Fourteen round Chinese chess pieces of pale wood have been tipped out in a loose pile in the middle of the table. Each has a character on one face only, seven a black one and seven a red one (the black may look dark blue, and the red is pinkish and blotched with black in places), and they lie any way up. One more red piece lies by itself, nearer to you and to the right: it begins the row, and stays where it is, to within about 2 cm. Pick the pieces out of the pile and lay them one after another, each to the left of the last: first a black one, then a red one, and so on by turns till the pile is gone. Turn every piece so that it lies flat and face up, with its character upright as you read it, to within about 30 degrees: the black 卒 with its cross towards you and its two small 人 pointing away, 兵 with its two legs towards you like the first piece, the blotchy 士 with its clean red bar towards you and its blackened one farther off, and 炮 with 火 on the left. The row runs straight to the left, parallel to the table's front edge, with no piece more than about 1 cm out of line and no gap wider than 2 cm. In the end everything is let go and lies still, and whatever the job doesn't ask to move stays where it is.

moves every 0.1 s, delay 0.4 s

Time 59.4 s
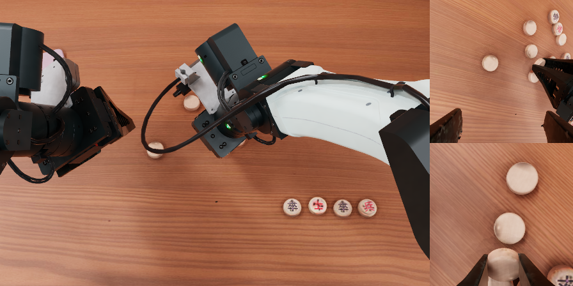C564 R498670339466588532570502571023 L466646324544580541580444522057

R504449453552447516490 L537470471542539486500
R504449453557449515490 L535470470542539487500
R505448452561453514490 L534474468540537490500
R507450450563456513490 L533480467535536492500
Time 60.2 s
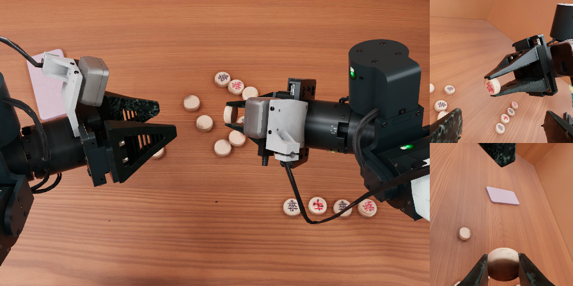C564 R504635324409529530505435576023 L486624317593512533535456417057

R506479472526485504490 L511493487510511500500
R504488482515491503490 L506493492508506500500
R503494489508495502490 L503494495507504500500
R503496493504497501490 L503495496505503499500
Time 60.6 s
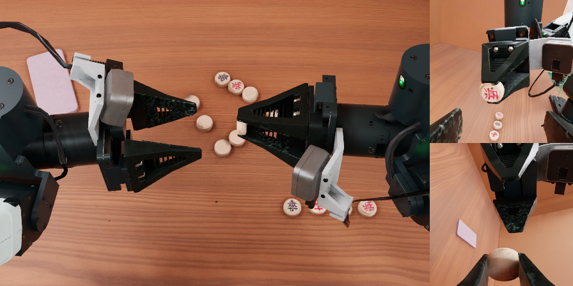C564 R506621312401508510495404527023 L495618310600501508508483402057

R503497494 L503495496505503499500
R503497495 L503496497502502500500
R502496496 L502498497
R501498497 L501496498503501500500
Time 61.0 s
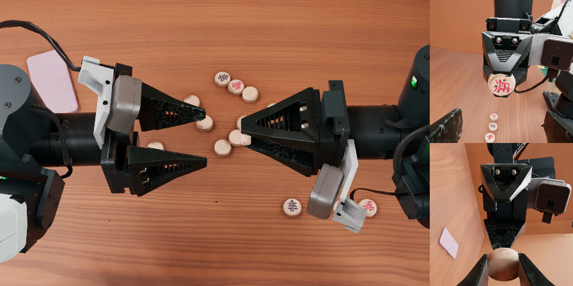C564 R507617308400505501495401511023 L496618308600501502502488401057

L501494498505501499500
L500495499504500499500
hold
hold
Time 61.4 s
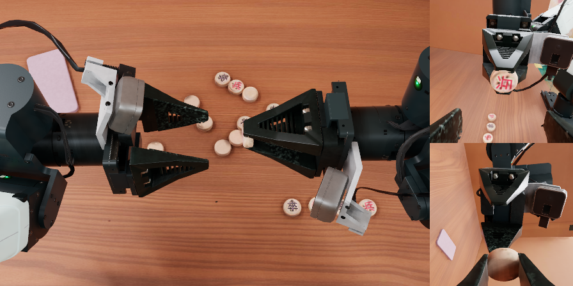C564 R507616307400504500496400508023 L497618308600501501501487401057

hold
R500500501478502500490 L502500500508500501500
R500500500455502499490 L504500500519500501500
R500500501436503499490 L507498500541499501500
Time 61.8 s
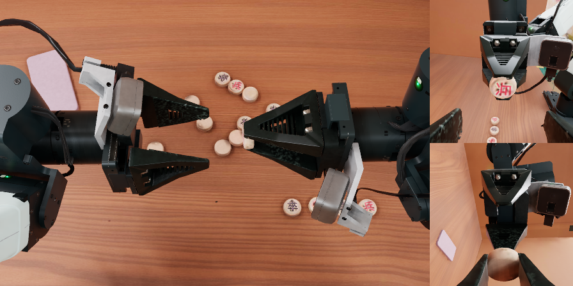C564 R507616307400504500496400509023 L497616308600500500500493400057

R500499501427503499490 L509497502558499501500
R500499502422504499490 L510497503570498501500
R500499502419504498490 L510497505577497500500
R500499502418503498490 L510497506581497500500
